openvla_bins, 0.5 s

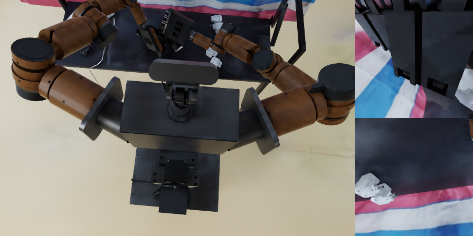R -19 -491 1392, 18 -35 92, 49 84 22, 38, tips -94 -74 149, -104 -125 151, -70 -129 147, -37 -90 43, -19 -109 36. L -50 -445 1404, 70 -55 46, 60 80 3, 13, tips -98 82 141, -89 104 140, -55 106 136, -37 90 43, -19 110 34. Camera 1281, 1 -27 -96

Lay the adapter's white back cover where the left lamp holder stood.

129 128 121 127 127 128 62 128 128 128 128 128 128 128 128 128 128 128 128 128 128 128 128 128 128 128 128 128 21 129 128 128 128 128 128 128 128 128 128 128 128 128 128 128
